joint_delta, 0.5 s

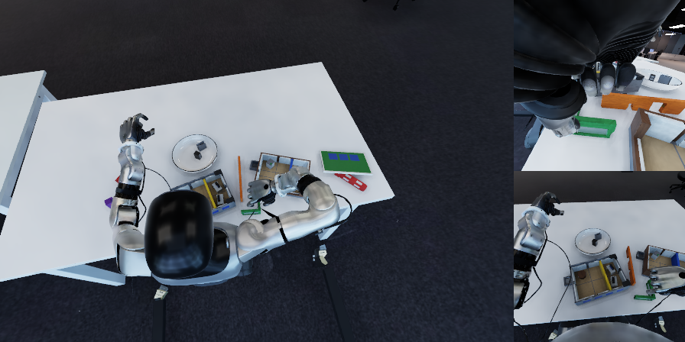R joints -88 -95 115 -12 -53 -52 -33, 175 -171 49, -1 1 -100, -7 -100 0, 30, tips -12 -75 134, -13 -118 132, 0 -81 80, 14 -82 76, 29 -85 72. L joints -40 33 -14 14 22 29 -7, 468 175 180, 64 -48 -60, 77 43 48, 34, tips -8 69 135, -10 116 133, 0 80 80, 14 84 74, 31 84 74. Camera -142 -125 831, 50 -6 -87, -14 -99 0

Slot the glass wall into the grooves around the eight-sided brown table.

R532524511505476551484498t500500500i500500500m500500500 L500500500500500500500504t500500500i500500500m500500500r500500500
